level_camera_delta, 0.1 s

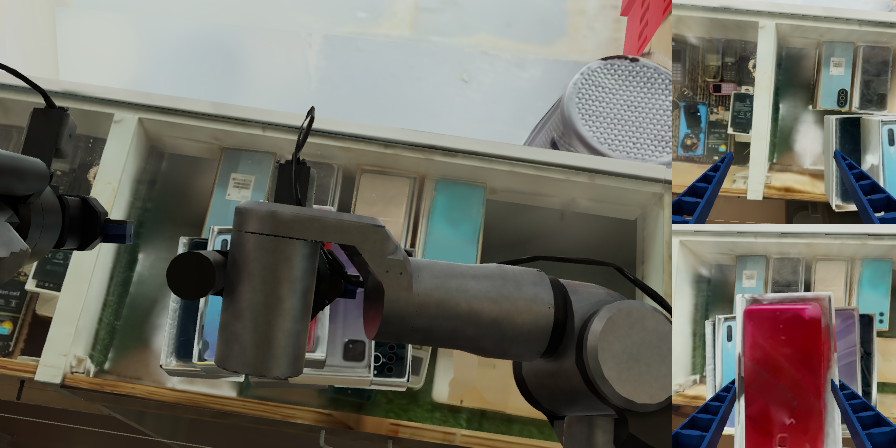R -53 787 256, -3 94 34, 100 5 -7, 84. L -290 794 318, 3 93 37, 100 -1 -6, 100. Camera 958, 0 93 38, 100 0 0

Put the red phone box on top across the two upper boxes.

R498503498500500500483 L500500500500500500501
